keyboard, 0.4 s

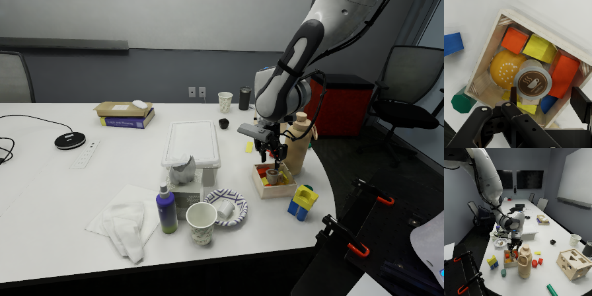R 207 511 644, 16 98 -14, -59 21 78, 63. Camera 605, 2 57 82, 100 -4 0

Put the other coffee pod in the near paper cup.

> x1
